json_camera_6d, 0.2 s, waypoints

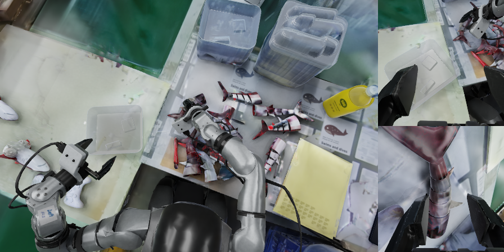R 1 -74 857, -25 -37 89, -56 -70 -45, 46. L -241 67 622, 46 -54 70, 83 54 -13, 80. Camera 858, 2 -20 -98
{"right": {"position": [0.001, -0.074, 0.857], "rotation": [-0.791, 0.611, 0.029, -0.558, -0.700, -0.446], "gripper": 0.046}, "left": {"position": [-0.241, 0.067, 0.622], "rotation": [0.307, -0.648, -0.697, 0.832, 0.539, -0.135], "gripper": 0.080}}

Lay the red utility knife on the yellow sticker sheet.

{"right": {"position": [0.001, -0.072, 0.854], "rotation": [-0.790, 0.612, 0.029, -0.558, -0.699, -0.446], "gripper": 0.046}, "left": {"position": [-0.241, 0.066, 0.622], "rotation": [0.308, -0.648, -0.697, 0.832, 0.539, -0.133], "gripper": 0.080}}
